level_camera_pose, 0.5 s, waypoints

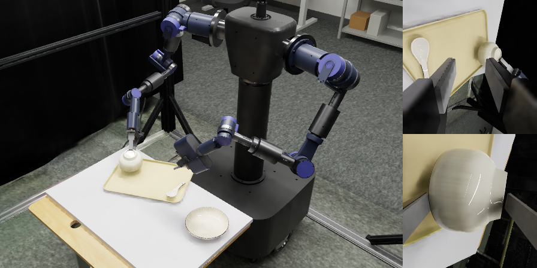R -333 1255 1694, 1 54 -84, 0 -84 -54, 77. L -116 1139 1443, -65 67 37, -58 -75 33, 31. Camera 1343, 0 56 83, 100 0 0
R417814673501554416500416446077 L471785611435567537442425533031

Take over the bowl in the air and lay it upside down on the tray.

R417817673501554416499416446037 L471785612436567537442426534029
